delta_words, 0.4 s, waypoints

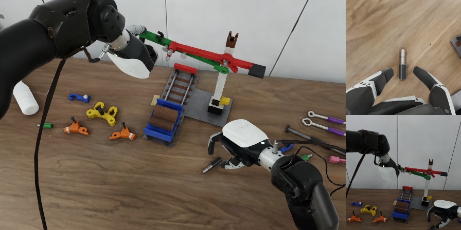R 114 699 236, -29 95 -15, -61 -6 79, 31, tips -9 129 179, -6 181 173, -12 129 110, -34 125 105, -51 127 109. L -76 499 494, 25 13 96, -18 98 -8, 12, tips 50 142 167, 47 175 162, 41 132 105, 62 128 97, 78 128 96. Camera 759, -1 88 47, 100 1 0

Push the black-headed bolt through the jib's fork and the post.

R right 12 down 8 away 8 tipnear 7 cw 1 tipleft 7 open 5t500500500i500499500 L up 1 tipaway 0 close 12t500499500i500499500
